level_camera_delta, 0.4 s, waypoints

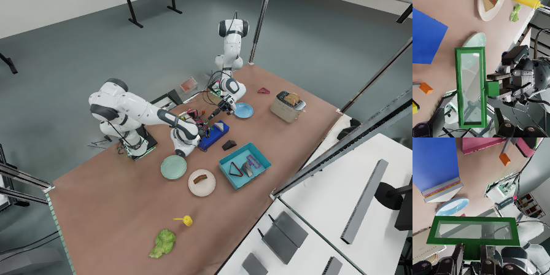R 13 946 736, 46 30 83, -66 -52 55, 22. L 26 947 801, -74 37 -56, 8 -78 -62, 60. Camera 1204, 0 83 55, 100 0 0

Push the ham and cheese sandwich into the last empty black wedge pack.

R500500500500500500479 L570476523522487495510
